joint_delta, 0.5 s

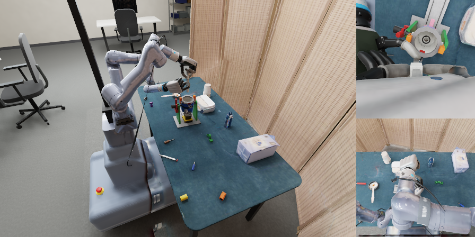R joints 116 -68 46 -76 67 84 -119, 441 22 365, -15 -3 -99, 96 24 -16, 15, tips -6 111 104, -24 129 132, -28 82 82, -48 88 81, -64 89 70. L joints -76 -96 6 -96 68 97 130, 442 11 328, 95 29 10, 26 -94 24, 17, tips -17 109 103, -2 125 133, 8 89 66, 27 85 67, 45 85 61. Camera 66 -923 873, 24 73 -65, 95 -32 -1

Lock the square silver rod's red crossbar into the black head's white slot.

R500500500500500500500485t500500500 L530447527432536564596508t500500500i500499500r500500500
